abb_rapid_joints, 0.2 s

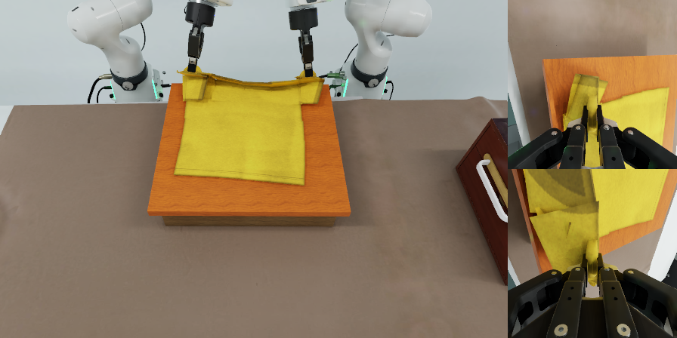R joints 39 -58 38 -165 -12 119 -15, 200 -169 193, 63 -21 -75, 76 0 65, 12. L joints -31 -62 -44 -163 -7 123 -140, 213 151 181, 53 13 -84, 85 -10 52, 12. Camera 1051 -40 870, -59 3 -80, 4 100 1
T_ROB_R: MoveAbsJ [39.3,-58.2,38.1,-164.6,-11.6,119.1,-15.4], vmax, fine, tool0;
T_ROB_R: g_MoveTo 12.0;
T_ROB_L: MoveAbsJ [-30.8,-61.8,-43.9,-162.7,-7.3,123.1,-139.9], vmax, fine, tool0;
T_ROB_L: g_MoveTo 11.8;

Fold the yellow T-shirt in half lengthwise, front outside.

T_ROB_R: MoveAbsJ [39.1,-57.3,46.6,-165.8,-11.1,118.8,-8.9], vmax, fine, tool0;
T_ROB_R: g_MoveTo 3.4;
T_ROB_L: MoveAbsJ [-32.9,-66.5,-52.1,-167.2,-7.2,125.9,-146.5], vmax, fine, tool0;
T_ROB_L: g_MoveTo 3.7;
